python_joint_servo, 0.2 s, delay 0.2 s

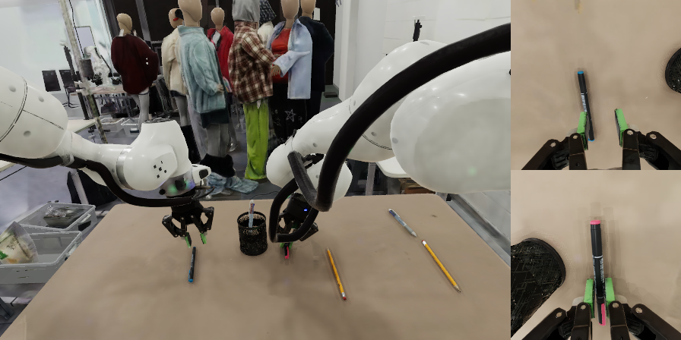R joints 50 19 -25 -119 41 139 -3, 535 -101 19, 0 34 -94, 0 -94 -34, 10. L joints -22 7 -5 -125 -5 134 -31, 497 144 67, 1 -10 -100, 14 -99 10, 31. Camera -148 -82 579, 90 7 -43, 5 -100 -7
right.servo_j([0.869, 0.330, -0.439, -2.080, 0.711, 2.432, -0.051])
right.gripper.move(0.010)
left.servo_j([-0.379, 0.115, -0.088, -2.180, -0.092, 2.343, -0.540])
left.gripper.move(0.031)

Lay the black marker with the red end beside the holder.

right.servo_j([0.865, 0.331, -0.436, -2.078, 0.714, 2.432, -0.055])
right.gripper.move(0.000)
left.servo_j([-0.381, 0.150, -0.077, -2.157, -0.024, 2.331, -0.594])
left.gripper.move(0.030)
